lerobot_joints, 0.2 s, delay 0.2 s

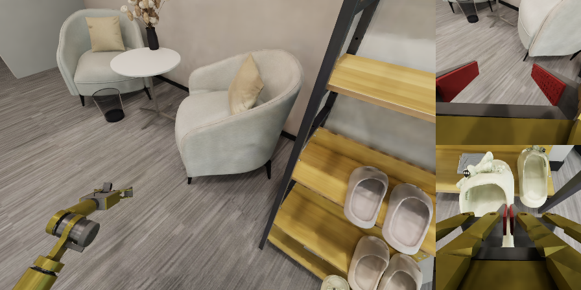R joints -119 77 -133 49 -83 -51 -27, 179 -522 210, 51 -39 -77, -60 -80 0, 4. L joints -80 -89 108 -108 18 52 -22, 566 409 539, 74 -1 -67, 0 -100 1, 83. Torso joints 38. Base. Camera 61 -1 1300, 71 -1 -70, -1 -100 0
{"right_j1.pos": -119.5, "right_j2.pos": 77.4, "right_j3.pos": -132.5, "right_j4.pos": 48.7, "right_j5.pos": -83.0, "right_j6.pos": -50.7, "right_j7.pos": -27.0, "right_grip.pos": 5, "left_j1.pos": -79.5, "left_j2.pos": -89.3, "left_j3.pos": 107.9, "left_j4.pos": -107.6, "left_j5.pos": 18.3, "left_j6.pos": 51.8, "left_j7.pos": -22.0, "left_grip.pos": 100, "t1.pos": 38.2, "forward.pos": 0.0, "left.pos": 0.0, "turn_left.pos": 0.0}

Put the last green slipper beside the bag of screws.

{"right_j1.pos": -116.9, "right_j2.pos": 77.8, "right_j3.pos": -132.0, "right_j4.pos": 45.3, "right_j5.pos": -82.7, "right_j6.pos": -49.6, "right_j7.pos": -25.4, "right_grip.pos": 0, "left_j1.pos": -79.5, "left_j2.pos": -89.3, "left_j3.pos": 107.9, "left_j4.pos": -107.6, "left_j5.pos": 18.3, "left_j6.pos": 51.8, "left_j7.pos": -22.0, "left_grip.pos": 100, "t1.pos": 38.2, "forward.pos": 0.0, "left.pos": 0.1, "turn_left.pos": 0.0}
